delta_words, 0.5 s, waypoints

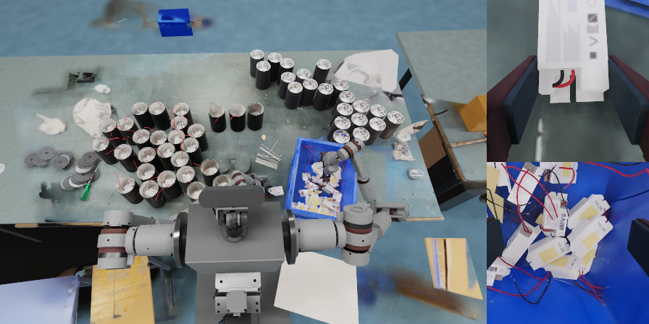R 372 1218 597, 1 96 27, -1 -27 96, 78. L 139 1383 548, 57 82 7, 11 0 -99, 44. Camera 1414, -1 88 47, 100 1 0

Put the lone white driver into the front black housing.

R right 1 down 2 near 2 tipaway 0 L left 63 up 173 near 3 tipnear 6 ccw 8 tipleft 20 close 14
